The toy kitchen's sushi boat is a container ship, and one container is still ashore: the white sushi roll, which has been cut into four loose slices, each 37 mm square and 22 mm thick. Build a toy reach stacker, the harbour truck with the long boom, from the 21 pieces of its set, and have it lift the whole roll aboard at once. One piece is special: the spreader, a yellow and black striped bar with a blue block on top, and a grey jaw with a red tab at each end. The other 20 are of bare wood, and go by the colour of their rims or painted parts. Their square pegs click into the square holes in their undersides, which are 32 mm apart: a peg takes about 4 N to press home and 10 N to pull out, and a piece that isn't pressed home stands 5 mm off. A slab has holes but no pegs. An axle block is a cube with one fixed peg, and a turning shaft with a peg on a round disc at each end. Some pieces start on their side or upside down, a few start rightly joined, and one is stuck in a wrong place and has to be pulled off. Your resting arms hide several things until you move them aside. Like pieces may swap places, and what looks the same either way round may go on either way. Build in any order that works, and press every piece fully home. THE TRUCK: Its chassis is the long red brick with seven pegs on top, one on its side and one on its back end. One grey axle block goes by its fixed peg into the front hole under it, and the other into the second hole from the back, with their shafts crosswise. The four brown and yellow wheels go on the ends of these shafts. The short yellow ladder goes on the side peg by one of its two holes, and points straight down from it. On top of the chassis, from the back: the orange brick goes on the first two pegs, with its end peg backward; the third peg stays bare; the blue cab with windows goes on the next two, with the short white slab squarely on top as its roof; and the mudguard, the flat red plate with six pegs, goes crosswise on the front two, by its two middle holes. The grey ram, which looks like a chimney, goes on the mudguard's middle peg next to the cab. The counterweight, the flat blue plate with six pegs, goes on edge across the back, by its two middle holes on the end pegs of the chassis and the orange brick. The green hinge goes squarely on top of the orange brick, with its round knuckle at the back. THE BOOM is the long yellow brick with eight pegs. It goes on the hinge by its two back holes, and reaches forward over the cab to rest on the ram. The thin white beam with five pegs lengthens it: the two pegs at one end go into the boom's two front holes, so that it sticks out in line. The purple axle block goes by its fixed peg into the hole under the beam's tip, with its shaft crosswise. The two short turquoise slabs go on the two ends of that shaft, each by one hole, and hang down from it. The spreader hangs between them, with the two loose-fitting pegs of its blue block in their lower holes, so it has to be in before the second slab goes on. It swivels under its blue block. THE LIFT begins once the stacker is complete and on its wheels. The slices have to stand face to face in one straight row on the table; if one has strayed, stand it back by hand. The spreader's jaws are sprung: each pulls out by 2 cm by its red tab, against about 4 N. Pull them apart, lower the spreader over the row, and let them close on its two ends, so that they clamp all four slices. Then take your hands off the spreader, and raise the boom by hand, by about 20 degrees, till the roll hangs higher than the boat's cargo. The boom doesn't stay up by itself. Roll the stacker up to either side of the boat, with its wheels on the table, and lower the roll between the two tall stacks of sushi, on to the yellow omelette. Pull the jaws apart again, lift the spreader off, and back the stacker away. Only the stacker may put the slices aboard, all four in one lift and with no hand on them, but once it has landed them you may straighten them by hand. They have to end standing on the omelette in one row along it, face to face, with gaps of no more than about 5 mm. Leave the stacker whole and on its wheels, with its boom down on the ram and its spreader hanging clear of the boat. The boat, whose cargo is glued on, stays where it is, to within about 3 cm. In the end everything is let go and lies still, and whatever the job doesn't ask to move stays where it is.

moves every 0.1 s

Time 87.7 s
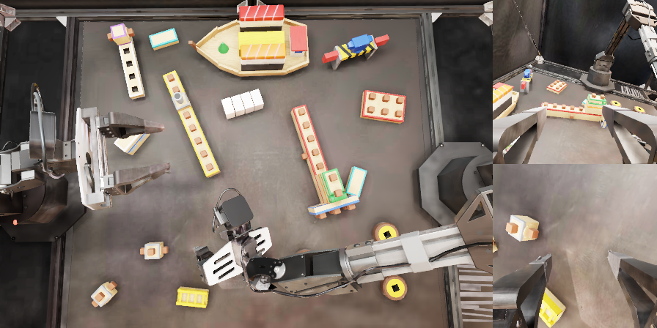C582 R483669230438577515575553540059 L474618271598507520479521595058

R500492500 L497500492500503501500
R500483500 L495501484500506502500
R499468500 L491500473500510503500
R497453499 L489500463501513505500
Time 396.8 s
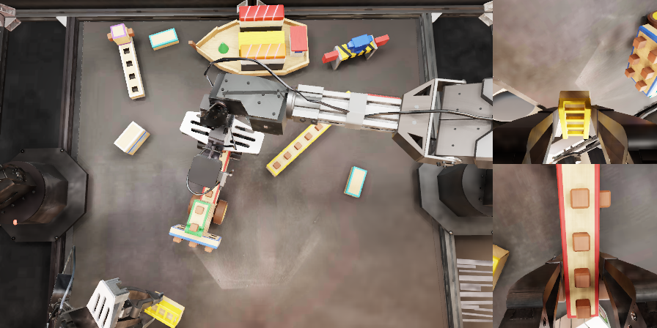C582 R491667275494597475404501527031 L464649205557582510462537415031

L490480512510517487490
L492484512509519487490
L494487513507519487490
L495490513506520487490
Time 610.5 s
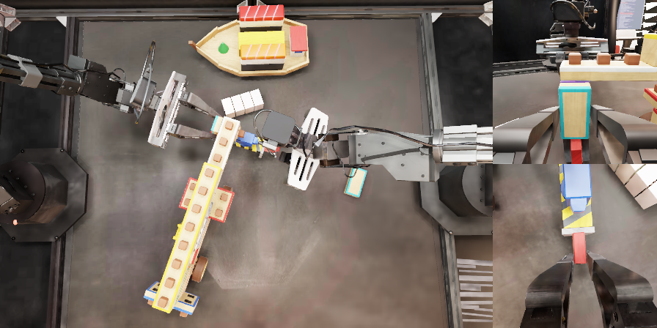C582 R518667279451586515530501595011 L490653288595501468532499595031

R495500503
R494499502
R494500502
R494499502
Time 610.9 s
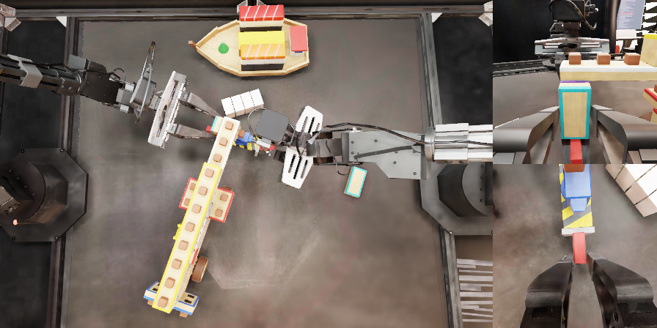C582 R516667279451586515530501595011 L490653288595501468532499595031

R496499502
R497499502
hold
hold
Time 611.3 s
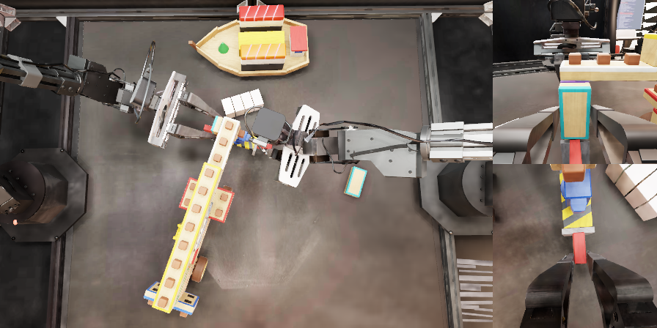C582 R515667280451586515531501595011 L490653288595501468532499595031

hold
hold
hold
hold
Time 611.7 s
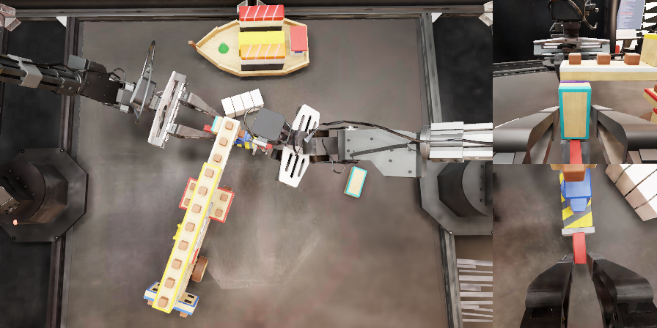C582 R515667280452586515530501595011 L490653288595501468532499595031

hold
R499499498 L500501500
R499499497
R498499498 L500502500
R497499499 L500503500
R496499499 L500503500
R496500499 L500504500
R496501500 L500504500
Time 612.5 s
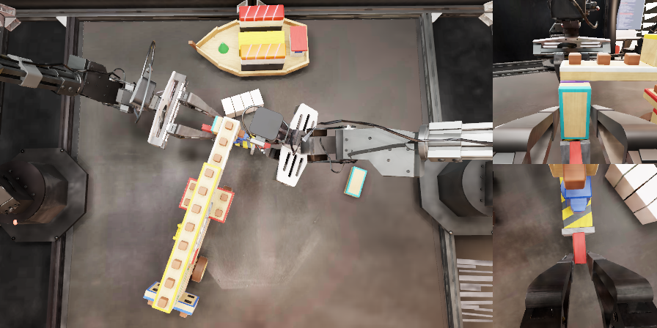C582 R514666280452586515530500595011 L490653288595500468532499595031

R496501500 L500504500
R495501500 L500504500
R495501500 L500504500
R496501501 L500503500
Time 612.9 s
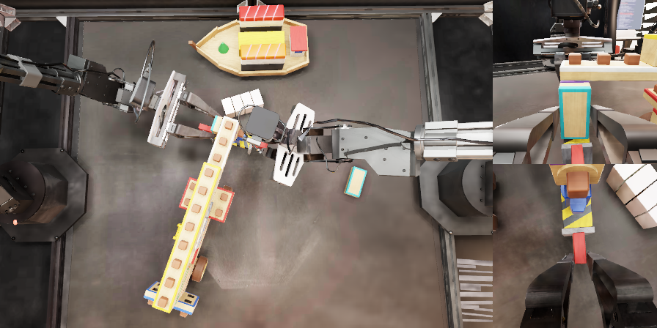C582 R512666280451586515530501595011 L490653288595500468532499595031

R497502501 L500504500
R497501500 L501503500
R498501500 L501503499
L502503499
L502503499
L502503499
L502503499
L502503499
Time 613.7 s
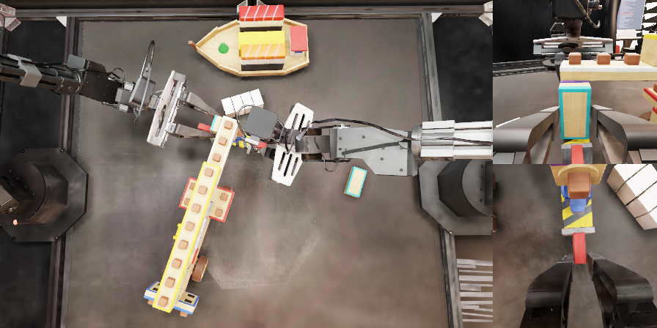C582 R512667280452586515530501595011 L490654288595501468532499595031

L501502498
L501501499
L501501499
L501501499
L501502499
L501502499
L501502499
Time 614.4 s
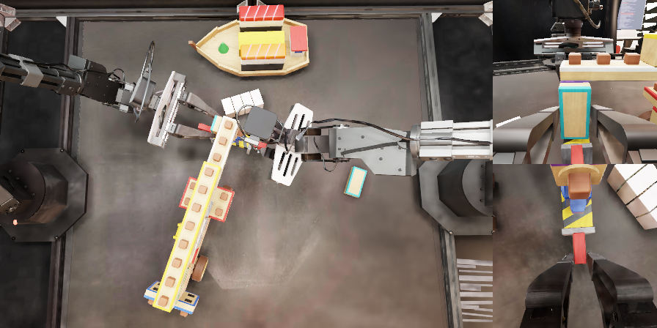C582 R512667280452587515530501595011 L490654288595500468532499595031

L501502499
L501502499
R498499500 L501502499
R498499500 L501502499
R498499500
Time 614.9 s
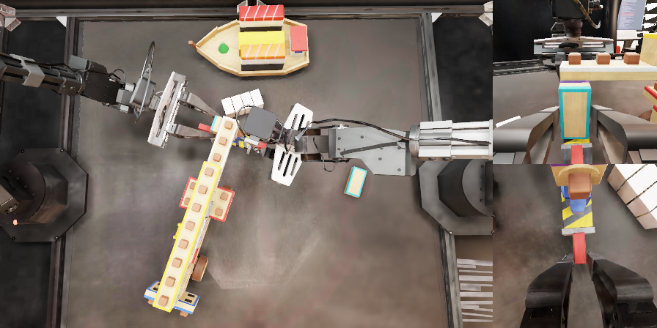C582 R512667280452587515530501595011 L490654288595500468532499595031

R498498500
R498497500
R498498500
R498498500
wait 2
R500499500
R501498499
R502498498
R504498498
R503498499
R504498499
R504498499
R504498499
R504498499
R503498499
R503498499
R503498499
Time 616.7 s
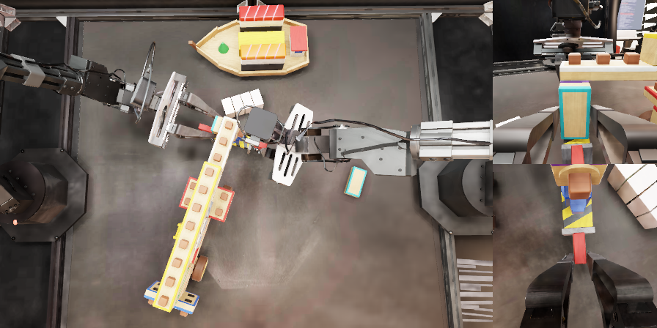C582 R512667280452587515530500595011 L490654288595500468532499595031

R503498499
R501497500
R499497500
R497497501
R495497502
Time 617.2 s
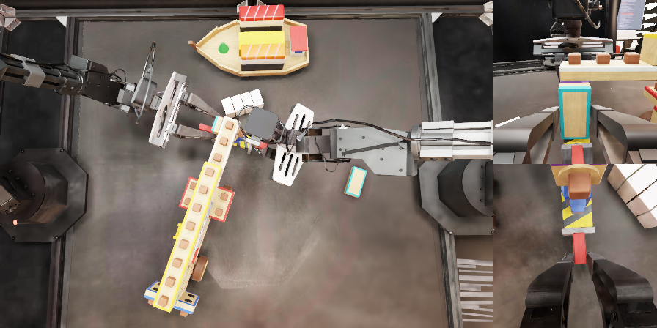C582 R512667280452587515530501595011 L490654288595500468532499595030

R494497502
R492497502
R492497502
R492497502
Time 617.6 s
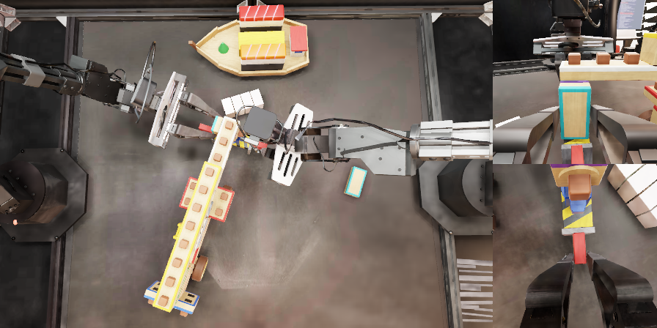C582 R512667280453587514530501595011 L490655288595500468532499595030

R493497502
R493497502
R493497502
R493497502
R493497502
R493497502
R493497502
R493497502
R493497502 L500499500
R492496503
R491496503 L500498500
R489496504 L500498500
R488496504 L500498500
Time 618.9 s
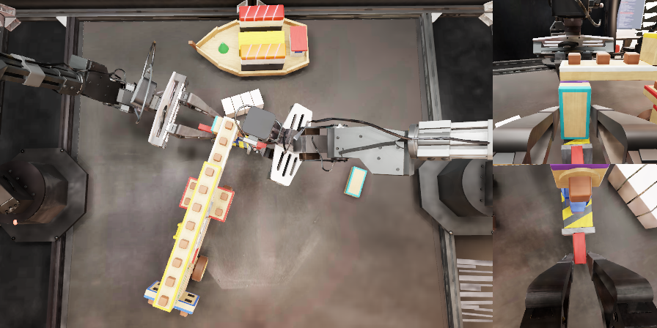C582 R512667280454587514530501595011 L490655288595501468532499595030

R489496504 L501497499
R490496504 L501497499
R491496503 L501497499
R491496503 L501497499
R491496503 L501497499
R491496503 L501497499
R492496503 L501497499
R492496503 L501497499
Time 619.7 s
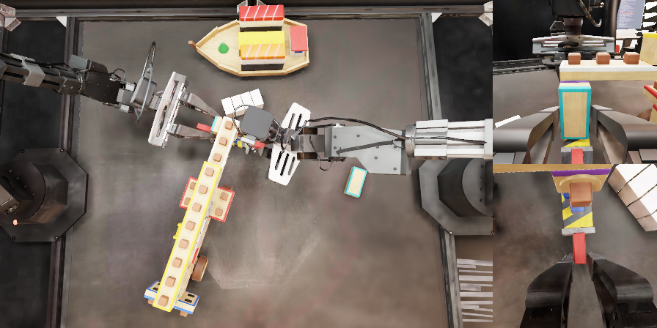C582 R511667281454587514530501595011 L490655288595501468532499595030

R494497502 L501498499
R496497502 L501499499
R498497501
R499497500 L501500499
R499497500500499502519
R499497500500499501519
R500498500500500500514
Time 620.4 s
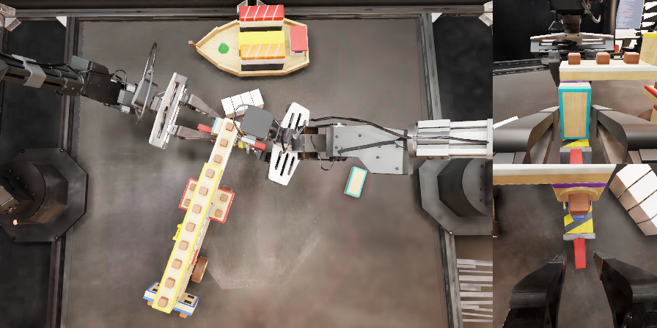C582 R510666281451586514529501596028 L490655287595501467533499595030

R502501501
R502502501 L499499502
R502501500 L499499502
R503502500 L499500503
R503503500 L499500503
R503502501
R503503500
R503502500 L499499503
R503502501 L500499502
R503502500 L500499502
R503502500 L499500502
R503502500 L499500502
R503502500 L500499502
R503502500 L500499502
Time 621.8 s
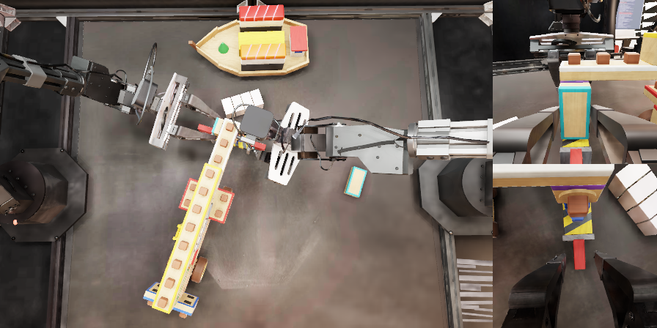C582 R510666281451586514530501596029 L490655287595501467533499595030

R502502500 L500499502
R501502500
L499500502
L500499502
L500499502
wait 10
R504493499
